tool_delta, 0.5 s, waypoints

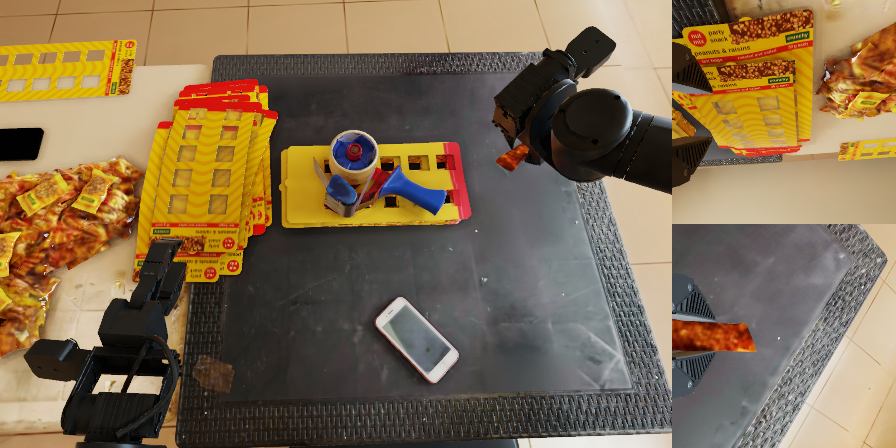R 343 662 427, 33 91 25, 62 0 -79, 28. L -245 624 209, 3 51 86, 7 -86 50, 41. Camera 749, 0 92 39, 100 0 0

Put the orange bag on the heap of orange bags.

R435482444529523420495 L435529507474482583508
